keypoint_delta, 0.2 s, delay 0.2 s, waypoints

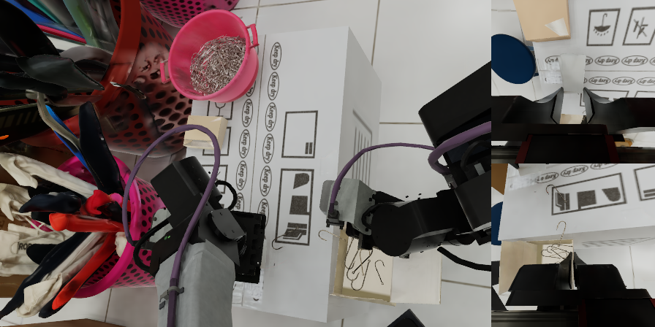R -176 732 71, -86 51 5, 15 14 98, 2. L -327 655 44, -45 89 -1, 11 6 99, 42. Camera 697, -45 86 24, 89 46 0

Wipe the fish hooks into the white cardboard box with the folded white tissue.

R498500501500500503498499495 L491492509492495468500501551
